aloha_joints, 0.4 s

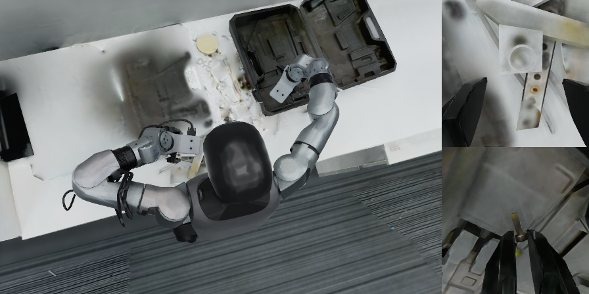R joints -85 -61 99 57 -1 -53 53, 303 -285 52, 0 1 -100, 76 65 1, 9. L joints 91 129 89 -46 -38 38 -37, 156 89 80, -4 -37 -93, -96 28 -7, 66. Camera 0 133 1023, 14 -17 -97, -20 -97 14
[1.581, 2.248, 1.550, -0.808, -0.658, 0.669, -0.654, 0.81, -1.489, -1.062, 1.720, 0.992, -0.021, -0.928, 0.917, 0.12]

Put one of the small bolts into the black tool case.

[1.581, 2.248, 1.550, -0.808, -0.658, 0.669, -0.654, 0.81, -1.487, -1.067, 1.724, 0.996, -0.025, -0.919, 0.922, 0.00]
